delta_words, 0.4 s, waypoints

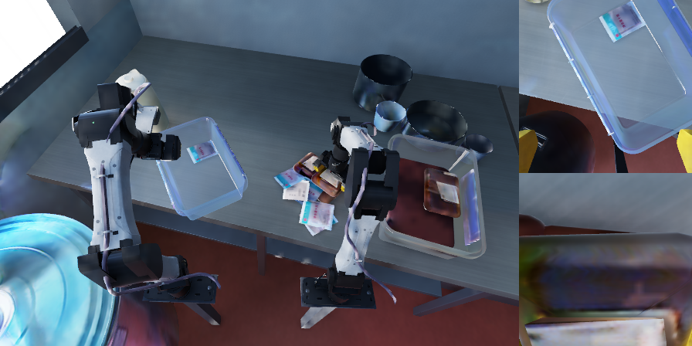R 243 840 537, -1 100 -1, 70 0 -71, 92. L -283 579 463, 0 87 49, 100 1 -3, 94. Camera 890, -1 83 56, 100 1 0

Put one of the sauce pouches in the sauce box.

R right 1 down 3 near 2 tipaway 0 close 16
